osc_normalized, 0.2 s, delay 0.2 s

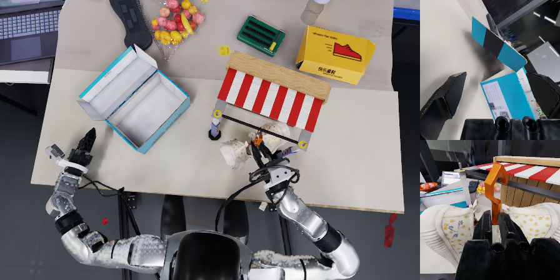R 303 -78 209, 82 55 -12, 56 -83 0, 10. L 272 414 78, 98 -5 -21, 15 -54 83, 83. Camera 154 24 919, 19 3 -98, 17 -99 1

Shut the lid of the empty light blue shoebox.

[0.043, 0.007, 0.010, 0.007, -0.013, -0.049, 1.00, 0.086, -0.069, 0.025, -0.017, 0.005, 0.000, -1.00]
